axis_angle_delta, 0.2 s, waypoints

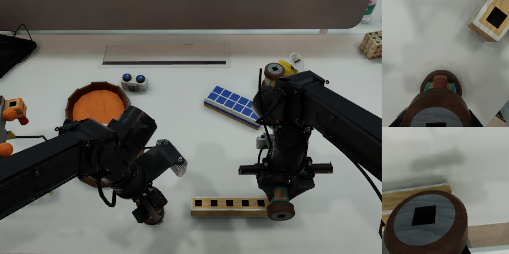R 303 -161 75, -27 -1 -96, -2 -100 1, 31. L 300 98 76, 14 -20 -97, -82 -58 0, 51. Camera -1 3 698, 61 1 -79, 0 -100 -2

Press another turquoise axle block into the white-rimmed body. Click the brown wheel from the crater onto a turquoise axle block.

right position: 0.2 -0.1 -0.3; rotation: -0.83 -0.48 0.29 0.7; gripper: 1.8
left position: 0.0 0.0 -0.2; rotation: 0.60 0.75 0.29 0.4; gripper: 3.9
